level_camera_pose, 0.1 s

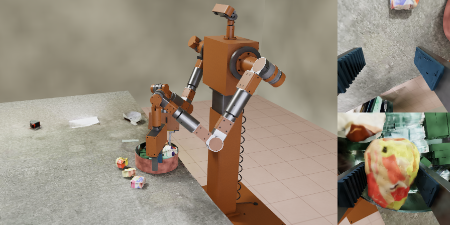R -28 806 1737, -4 93 -38, -99 2 13, 56. L -49 748 1407, 1 100 0, 26 0 97, 65. Camera 888, 0 34 94, 100 0 0
R493701684496593462401502513056 L488687602501600500526500597065

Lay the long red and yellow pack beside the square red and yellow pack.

R493702684496592462401501513015 L488687602501600500526500597066
